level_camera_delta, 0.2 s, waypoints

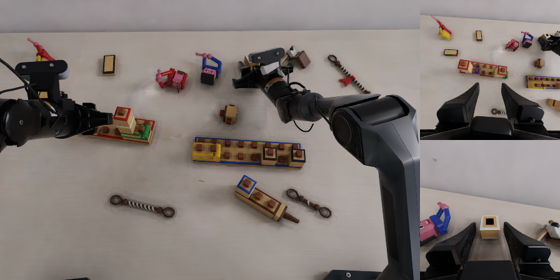R 118 674 599, -31 35 88, 94 0 33, 57. L -240 519 325, 10 84 54, 100 -8 -5, 46. Camera 698, 0 88 47, 100 0 0

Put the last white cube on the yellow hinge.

R498496501500499500496 L500492503503500499501
